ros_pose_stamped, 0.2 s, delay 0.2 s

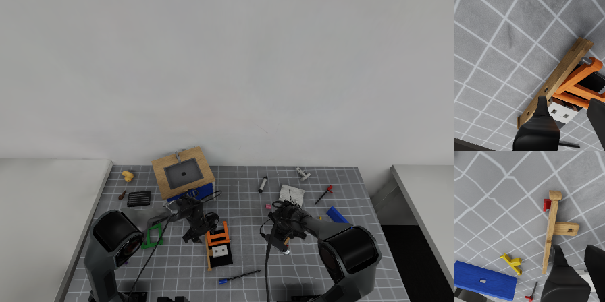R 254 -250 84, 13 -25 -96, 63 77 -11, 29. L 236 54 68, -8 -19 -98, 59 -80 11, 46. Camera -78 -27 965, 63 1 -78, 1 -100 0
right_pose: {position: {x: 0.2539, y: -0.2499, z: 0.0844}, orientation: {x: 0.327, y: 0.935, z: -0.095, w: 0.103}}
right_gripper: {position: 0.0288}
left_pose: {position: {x: 0.2363, y: 0.0540, z: 0.0684}, orientation: {x: 0.946, y: 0.306, z: -0.067, w: 0.079}}
left_gripper: {position: 0.0459}

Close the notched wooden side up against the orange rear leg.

right_pose: {position: {x: 0.2503, y: -0.2556, z: 0.0840}, orientation: {x: 0.327, y: 0.934, z: -0.107, w: 0.097}}
right_gripper: {position: 0.0293}
left_pose: {position: {x: 0.2562, y: 0.0552, z: 0.0610}, orientation: {x: 0.985, y: 0.168, z: -0.021, w: 0.028}}
left_gripper: {position: 0.0464}
